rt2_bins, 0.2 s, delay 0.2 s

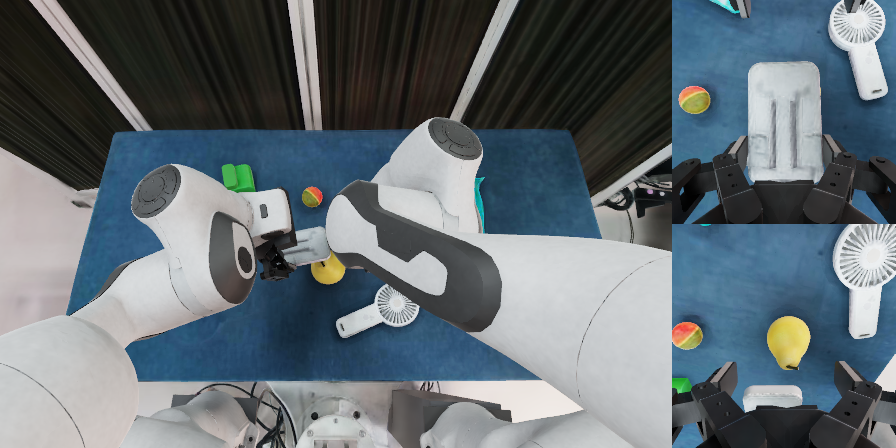R 345 -12 167, -7 32 -94, -97 -26 -1, 85. L 328 114 155, 10 -32 -94, -97 -24 -2, 63. Camera 112 7 857, 36 2 -93, 4 -100 -1

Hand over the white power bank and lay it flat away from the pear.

0 128 129 129 127 127 127 0 126 143 125 128 129 125 185
